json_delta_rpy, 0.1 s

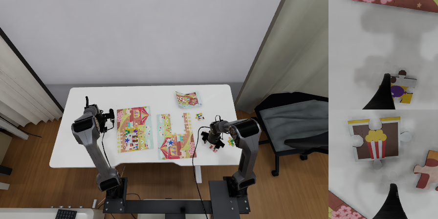R 243 -228 34, -6 -2 -100, -59 -81 5, 57. L 368 442 47, 3 1 -100, -96 -28 -3, 64. Camera -142 33 1144, 50 2 -87, -1 -100 -2

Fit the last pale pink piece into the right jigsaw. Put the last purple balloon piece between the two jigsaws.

{"right": {"position": {"x": -3.7, "y": -1.9, "z": -1.4}, "rotation": {"roll": 0.1, "pitch": 0.0, "yaw": -1.2}, "grip": 0.58}, "left": {"position": {"x": 1.8, "y": 6.4, "z": -1.5}, "rotation": {"roll": 0.0, "pitch": 0.0, "yaw": -0.7}}}
